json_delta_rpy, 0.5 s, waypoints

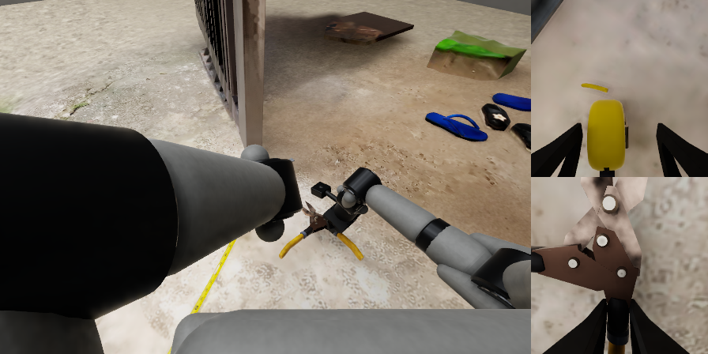R 499 -140 84, 14 13 -98, 65 -76 -1, 18. L 541 136 58, 40 -16 -90, -32 -95 2, 60. Base. Camera 66 59 747, 69 0 -72, 0 -100 0

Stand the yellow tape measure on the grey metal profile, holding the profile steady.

{"right": {"position": {"x": -0.2, "y": 0.0, "z": -0.2}, "grip": 0.00}, "left": {"position": {"x": 0.6, "y": 0.0, "z": -12.0}}, "base": {"forward": 0.1, "left": 0.0, "turn_left": 0.0}}
